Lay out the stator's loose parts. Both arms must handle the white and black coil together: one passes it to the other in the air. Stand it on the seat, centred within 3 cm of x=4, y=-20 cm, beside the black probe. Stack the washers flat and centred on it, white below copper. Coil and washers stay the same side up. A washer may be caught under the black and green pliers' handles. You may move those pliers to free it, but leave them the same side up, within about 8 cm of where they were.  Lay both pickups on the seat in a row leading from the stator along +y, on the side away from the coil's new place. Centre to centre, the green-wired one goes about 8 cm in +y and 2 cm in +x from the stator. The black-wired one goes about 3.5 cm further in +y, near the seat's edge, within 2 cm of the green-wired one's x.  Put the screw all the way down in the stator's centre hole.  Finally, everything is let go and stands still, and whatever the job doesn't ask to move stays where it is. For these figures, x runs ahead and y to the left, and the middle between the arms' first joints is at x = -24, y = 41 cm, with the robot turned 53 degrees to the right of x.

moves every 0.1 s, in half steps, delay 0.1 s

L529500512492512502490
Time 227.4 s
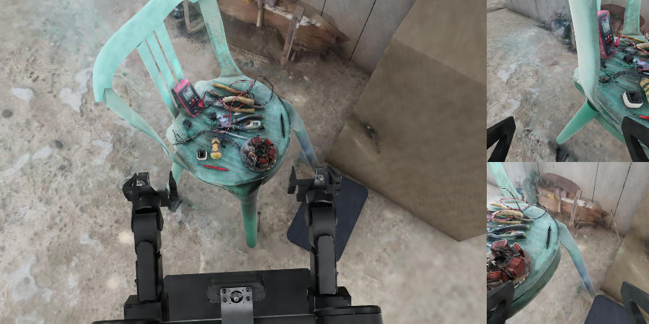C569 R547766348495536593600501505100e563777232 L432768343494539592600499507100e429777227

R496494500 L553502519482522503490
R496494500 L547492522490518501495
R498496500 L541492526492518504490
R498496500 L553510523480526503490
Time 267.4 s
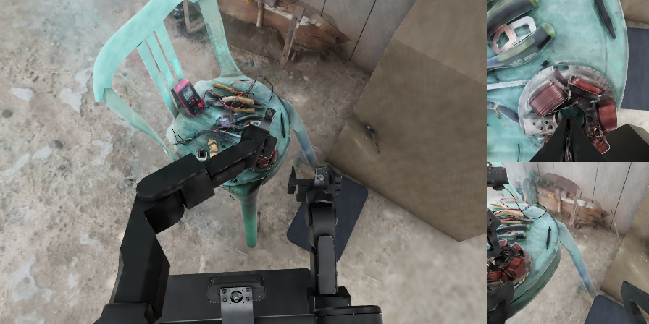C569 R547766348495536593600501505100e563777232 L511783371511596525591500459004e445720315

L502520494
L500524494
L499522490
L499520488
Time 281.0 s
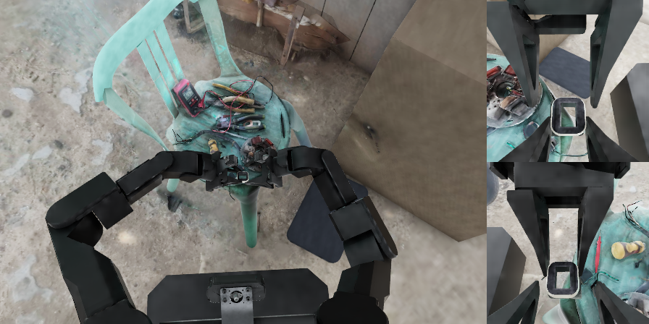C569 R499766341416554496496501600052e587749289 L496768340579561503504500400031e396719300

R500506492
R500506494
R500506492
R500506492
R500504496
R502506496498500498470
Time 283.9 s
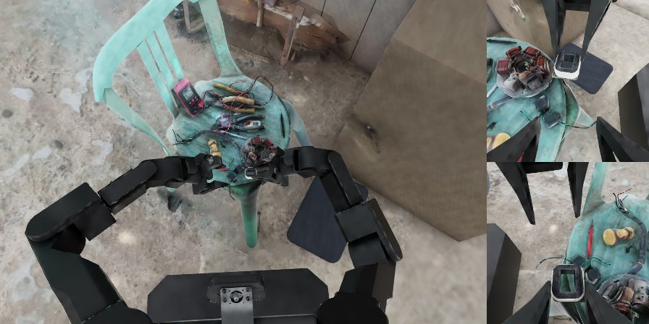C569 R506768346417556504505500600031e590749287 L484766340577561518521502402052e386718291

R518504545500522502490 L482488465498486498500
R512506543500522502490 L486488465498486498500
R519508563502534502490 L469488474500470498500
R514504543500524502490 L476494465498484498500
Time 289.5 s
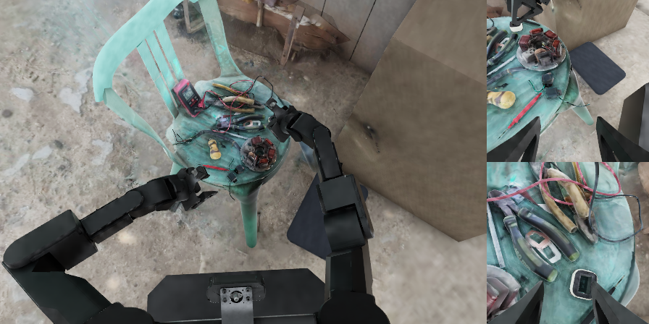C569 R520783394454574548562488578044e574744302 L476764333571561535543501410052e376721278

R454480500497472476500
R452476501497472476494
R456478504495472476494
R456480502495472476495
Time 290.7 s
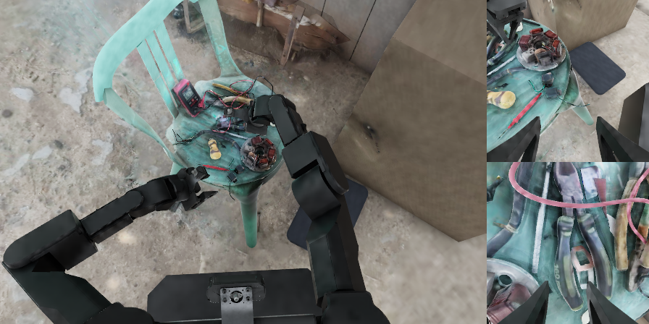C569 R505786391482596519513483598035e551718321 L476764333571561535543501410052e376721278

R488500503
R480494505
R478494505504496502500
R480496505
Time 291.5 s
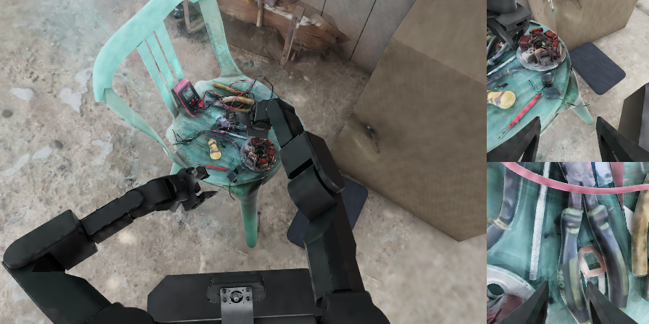C569 R506792390483597518513484598035e548718322 L476764333571561535543501410052e376721278

R482480507504496502500
R480480507504496502500
R480480507504496504500
R482482507504496504500
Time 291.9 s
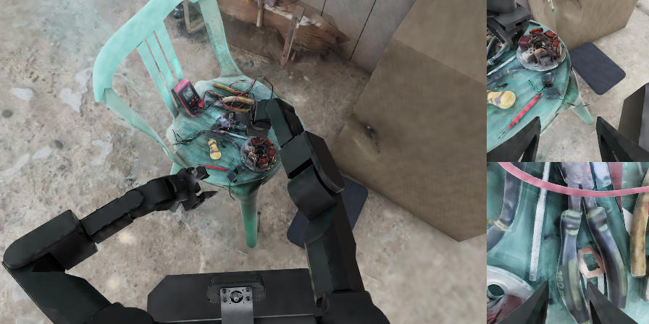C569 R505792391482597519513483598035e548717322 L476764333571561535543501410052e376721278

R490490503
R496494502
R494496500
R496498500
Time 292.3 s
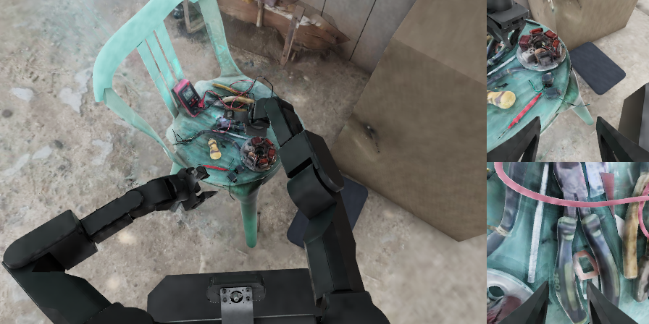C569 R504790391482596520512482598035e548717322 L476764333571561535543501410052e376721278

hold
hold
hold
R502508500
R500514500
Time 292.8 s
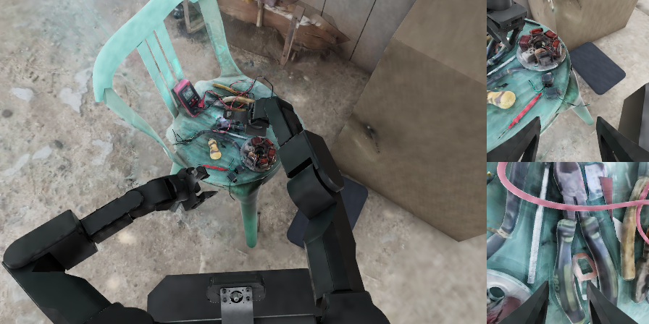C569 R503790392480596520512482598035e548717322 L476764333571561535543501410052e376721278

R504516498
R504516498
R506514502
R506514500
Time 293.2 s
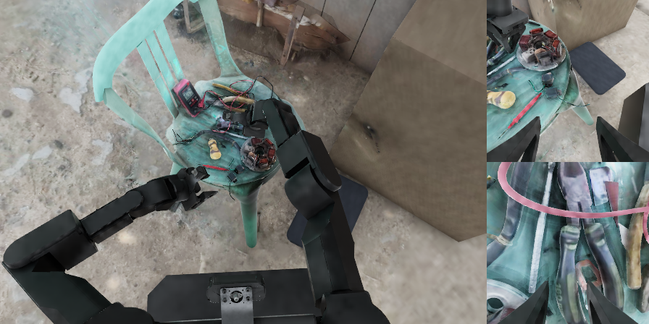C569 R503792391479596520511482598035e546716322 L476764333571561535543501410052e376721278

R506506500
R506504500
R506504500
R508504500
R506504500
R506504500
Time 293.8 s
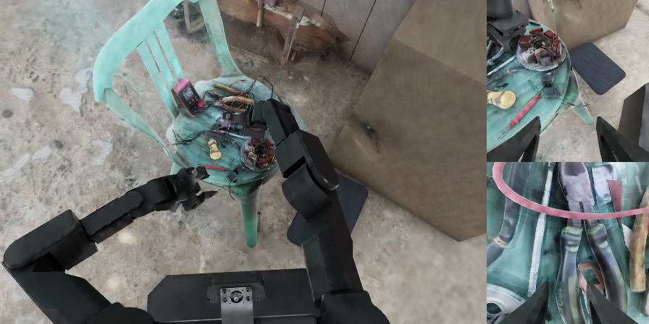C569 R502793391480596520511482598035e544715322 L476764333571561535543501410052e376721278

R506504500
R506504498
R506504498
hold
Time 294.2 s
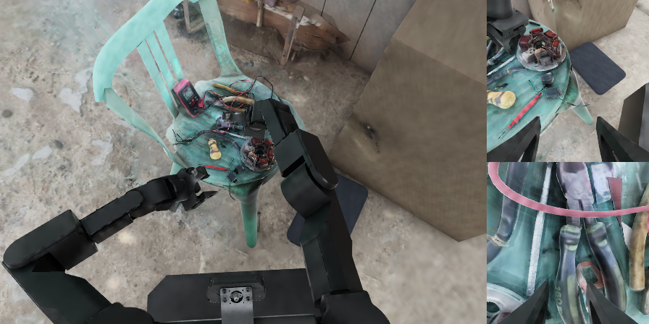C569 R503793391481596520511482598035e543715322 L476764333571561535543501410052e376721278

hold
hold
hold
R500500500500500500466
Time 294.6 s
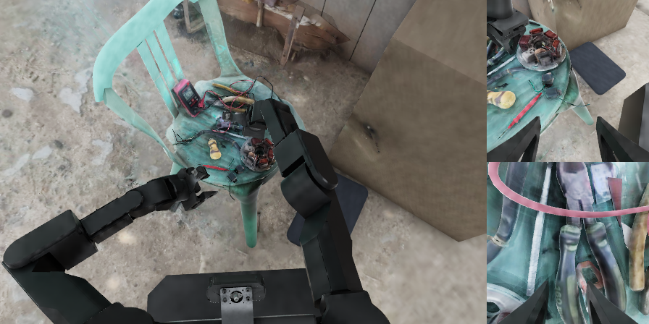C569 R503793391481596520511482598035e543715322 L476764333571561535543501410052e376721278

R502502500500500500466
R500502500500500500481
R500500500500500500482
R502500500500500498482
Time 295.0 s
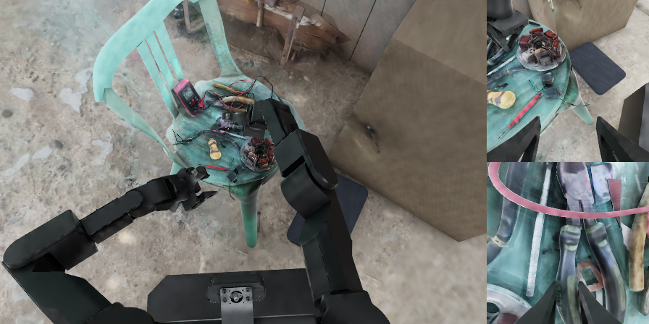C569 R503793392481596520511482598020e543715322 L476764333571561535543501410052e376721278

hold
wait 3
R494484500
R492468500
R480468501500502508490
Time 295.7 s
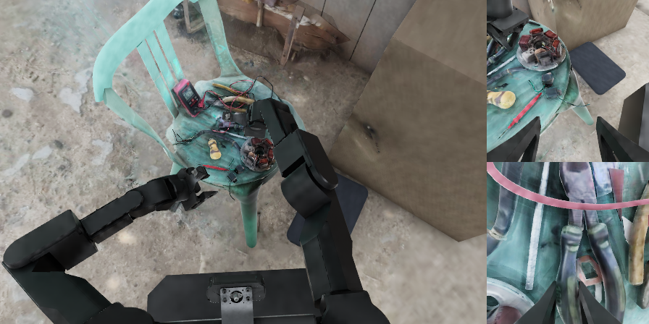C569 R504792391485597520511482598020e544715322 L476764333571561535543501410052e376721278

R472474505502504508490
R452484503502512506490
R434490503502518506490
R417496486500522508490
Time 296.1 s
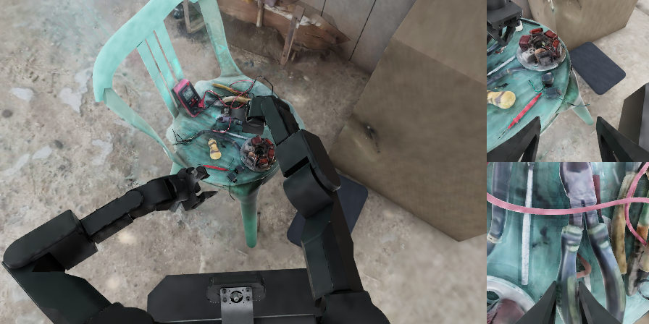C569 R502788394488597523519480596020e545717322 L476764333571561535543501410052e376721278

R423502476498526508490
R445506477497524510490
R461498482500522508490
R459488484502524508490
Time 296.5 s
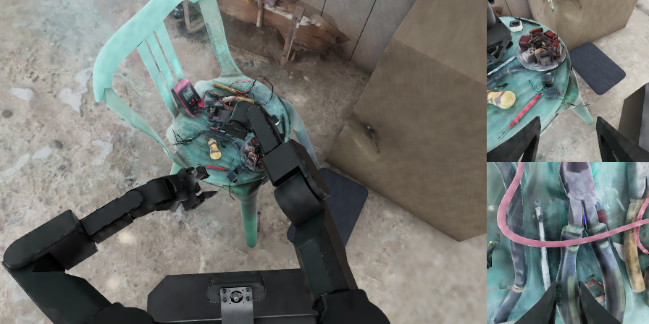C569 R493790390493597524538481591020e541725318 L476764333571561535543501410052e376721278

R453486480503524510490
R451490475501526510490
R453490474502528508490
R455490476502528508490
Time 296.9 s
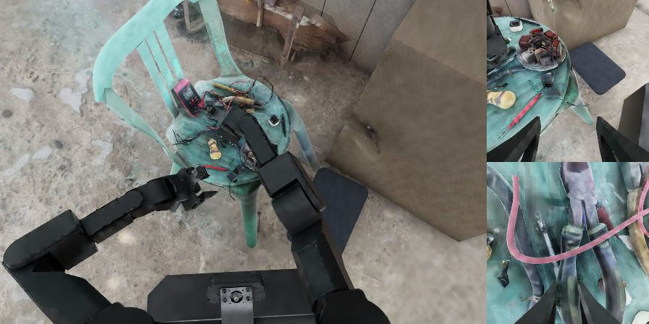C569 R490790387498597526557480580020e540734314 L476764333571561535543501410052e376721278

R457490476504526508490e485520485
R471490484502514506490e494506496
R482498491504502500490
R492506494502508500490
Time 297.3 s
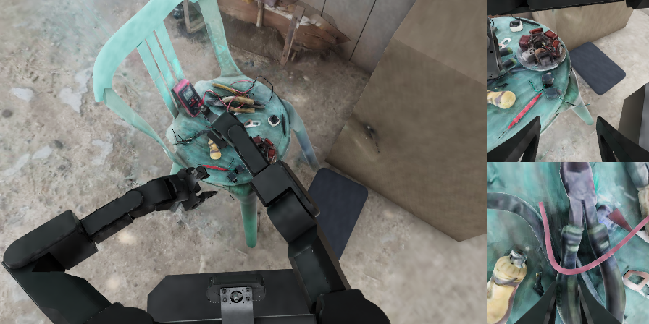C569 R484789384499596527570482569020e537738311 L476764333571561535543501410052e376721278

R491510489
R487512489
R486510493
R488512493
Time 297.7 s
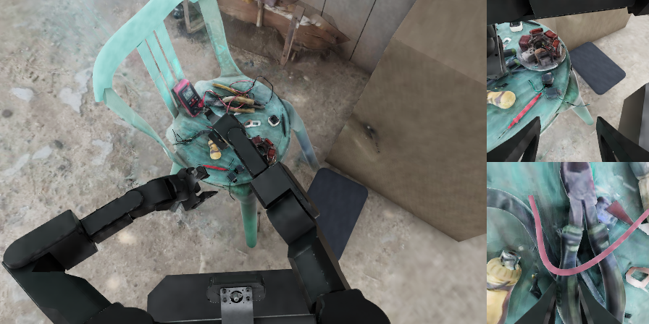C569 R485791383500596527572481566020e537739311 L476764333571561535543501410052e376721278

R492516492e500494504
R492514492e502492504
R500506498
R504504498
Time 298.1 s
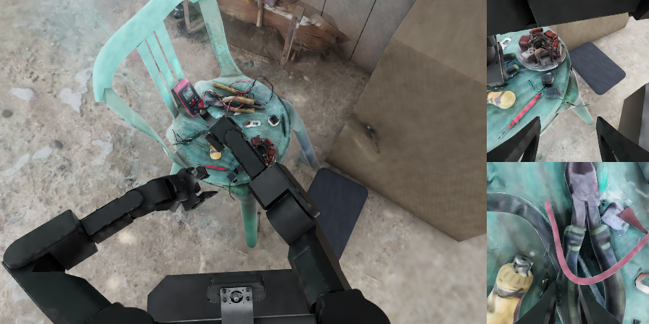C569 R483793382499596528572481567019e537738311 L476764333571561535543501410052e376721278

R504506498
R504506498498502500514
R504504498498502500511
R504504498498502500510
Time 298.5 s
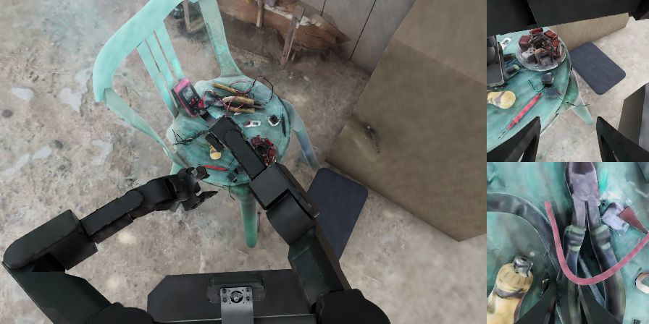C569 R483793382500596528572481567024e537738311 L476764333571561535543501410052e376721278

hold
hold
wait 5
R513480491
R523462481500502502500
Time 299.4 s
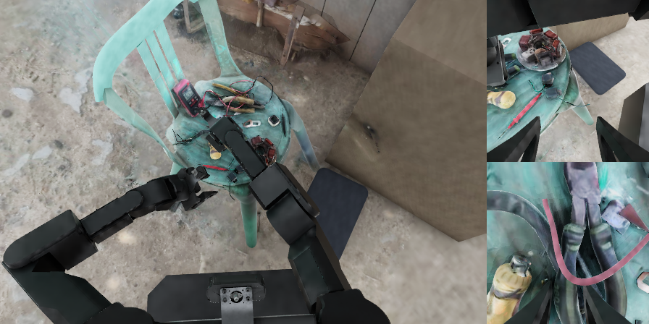C569 R484793382501596527572481566029e537738311 L476764333571561535543501410052e376721278

R522460495508508508505
R512476503507512510505
R513486513507520512511e518504497
R523488523507528514509e516500501
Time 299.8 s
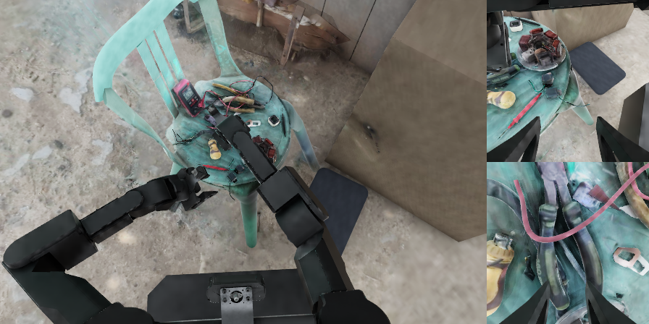C569 R489787382500596529579482559035e543741309 L476764333571561535543501410052e376721278

R536490532509528511513
R528488534509530513509
R526488531509532515513
R524488531509532515509
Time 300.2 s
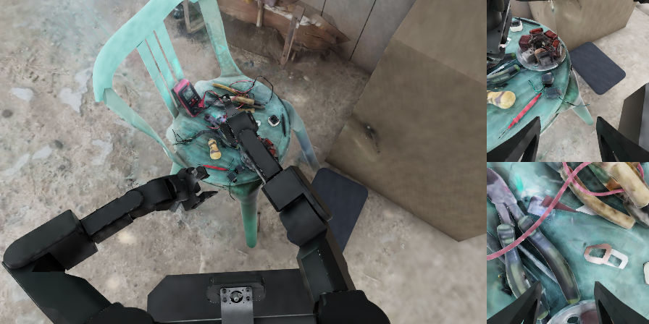C569 R495785388498593536591486539051e545741309 L476764333571561535543501410052e376721278

R527492529507532514513
R529494530505532514510
R521492529505528514512e498490508
R513492527507526512508e493488510
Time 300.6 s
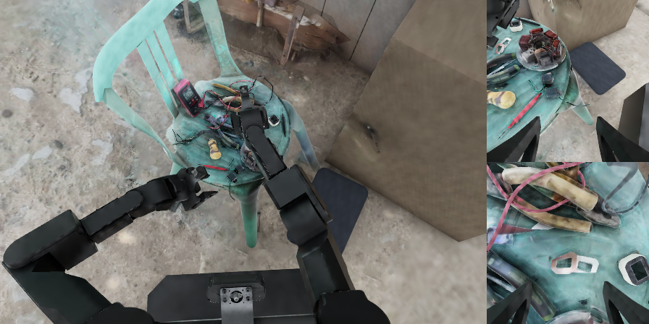C569 R503785394499591541599494516068e546742309 L476764333571561535543501410052e376721278

R507484520506512504500
R499490516504506504500
R499502514504508506500
R496510508502506504500
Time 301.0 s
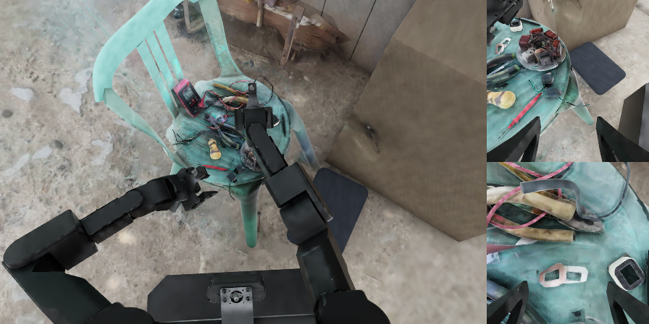C569 R507786397500589545600497505073e546741310 L476764333571561535543501410052e376721278

R488508505
R482506501
R484506501
R484506501
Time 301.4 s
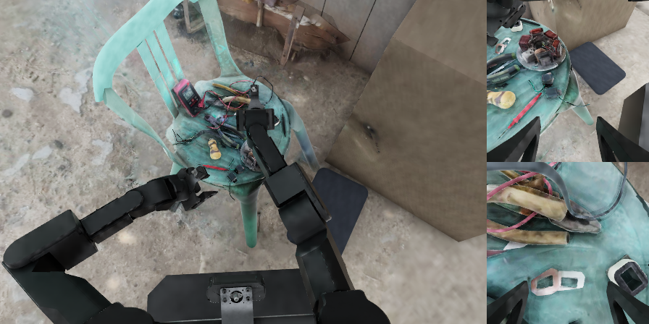C569 R508789398501589545600497503073e545741310 L476764333571561535543501410052e376721278

R484510499
R484506501e496490506
R484502499e498490506
R494490506
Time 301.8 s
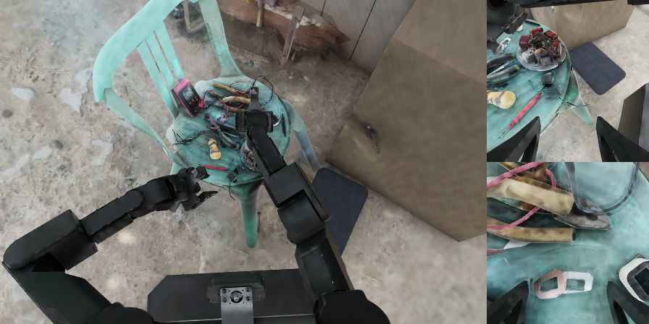C569 R506792397499590544600500503073e545741310 L476764333571561535543501410052e376721278

R495484510
R495484510
R496486508
R494488506
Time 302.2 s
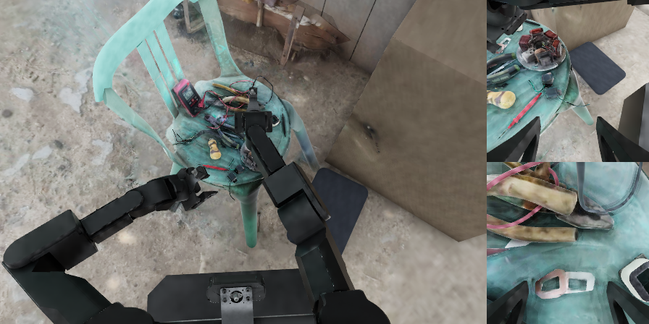C569 R506791398499590544600499503073e544740310 L476764333571561535543501410052e376721278

R494494502
R496496502
hold
R498504500
R498512500
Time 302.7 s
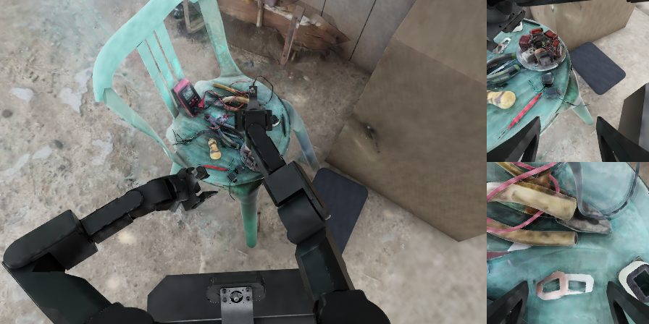C569 R506790398499589545600499503073e544740310 L476764333571561535543501410052e376721278

R498518498
R494520496
R488518495
R486516493
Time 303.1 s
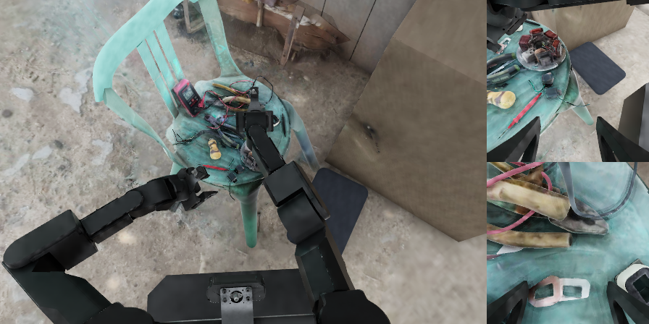C569 R507793399501589546600498503073e544740310 L476764333571561535543501410052e376721278

R490514493
R492514492
R494514492
R495514490
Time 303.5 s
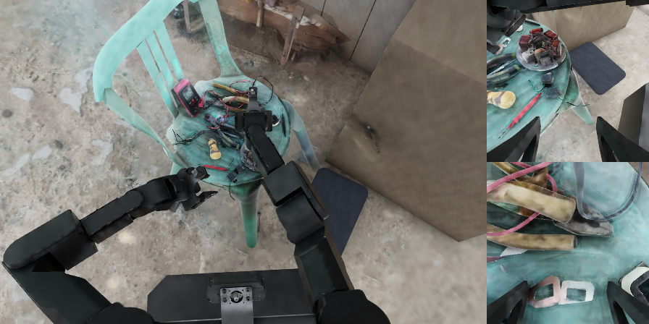C569 R506793399500588547600498503073e543739311 L476764333571561535543501410052e376721278

R495514490
R495514490
R494512492
R494510494
R496510494
R498510494
R500508494
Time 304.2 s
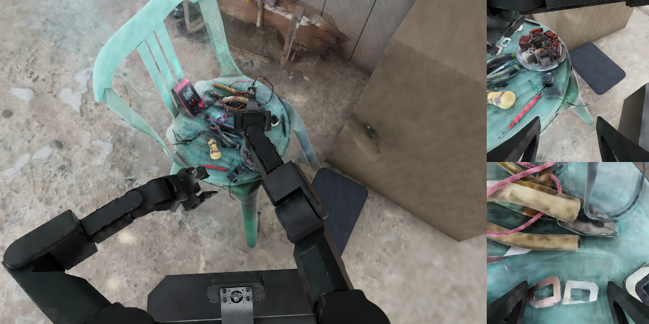C569 R505793399500588547600499503073e543739311 L476764333571561535543501410052e376721278

R502510494
R500508494
R502508494
R502508494
R502508496
R500508496
R502508496
R500508496
R502508496498500500489
R502508496498500500489
R506508496498502500495
R512508499
R510506499
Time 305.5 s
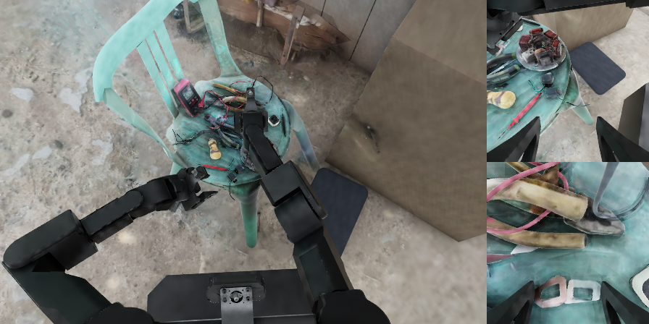C569 R504793399499589546600499504062e542739311 L476764333571561535543501410052e376721278

R508506496
R508506498500500498491
R506506498500500500491
R508506498498500498495
R508506498
R508506498
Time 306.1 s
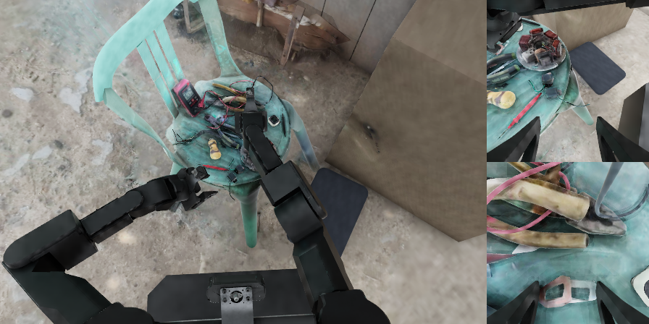C569 R504793399498589546600500504053e542739311 L476764333571561535543501410052e376721278

R508506498
R508506498
R508506498
R508506498
R508506498
R508506498
R508506498
R508506498
R508506498
R508506498
R508506498
R508506498
R508506498
R508506498
R506500498
R504496498
R502490500
R498486502
R498486504504500500523
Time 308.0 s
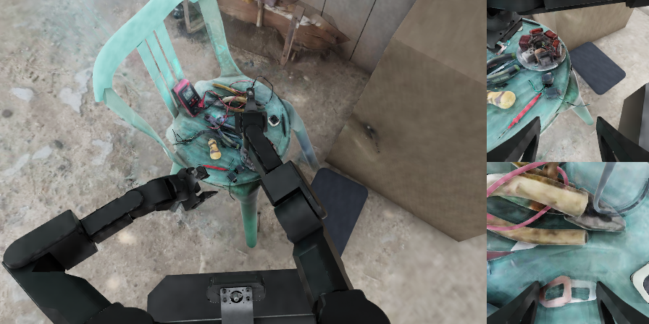C569 R504793398499590544600500503053e542739311 L476764333571561535543501410052e376721278

R498486506504500500523
R496486506504498500513
R496486508
R496486508
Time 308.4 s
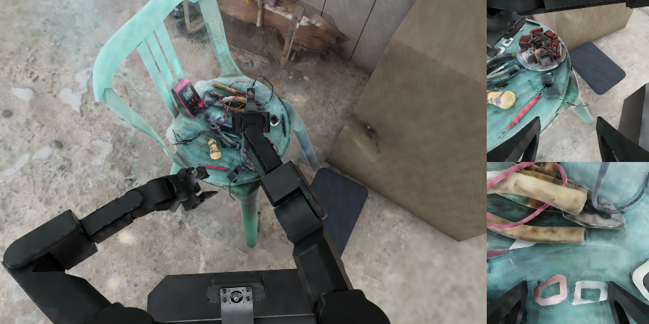C569 R504793397499590544600500503075e542739311 L476764333571561535543501410052e376721278

R498486508
R496486508
R498486508
R498488506
R500490506
R500492504
R500492504
R500494504
